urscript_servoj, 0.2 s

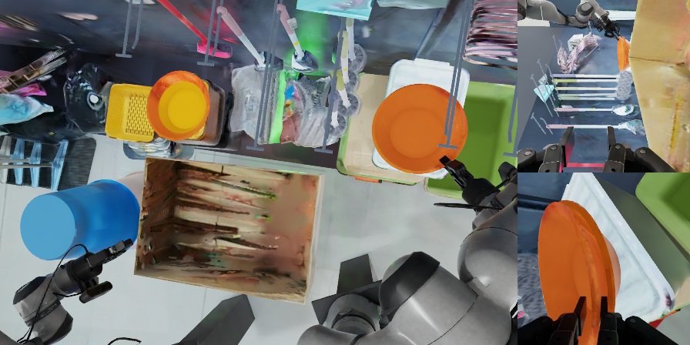R joints -50 33 -17 -130 86 124 -67, 325 -697 739, 71 20 -68, -65 -19 -74, 19. L joints 35 32 -7 -135 -70 90 -104, 421 230 876, 17 -99 -1, -1 1 -100, 40. Camera 391 -448 1999, 7 20 -98, -34 -91 -21
servoj([-0.8665, 0.5735, -0.3012, -2.2731, 1.5073, 2.1626, -1.1718]) # right
rq_move(200) # right
servoj([0.6183, 0.5610, -0.1198, -2.3599, -1.2244, 1.5651, -1.8201]) # left
rq_move(141) # left

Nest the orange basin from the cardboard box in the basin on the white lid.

servoj([-0.8801, 0.5837, -0.2982, -2.2600, 1.5165, 2.1413, -1.1897]) # right
rq_move(182) # right
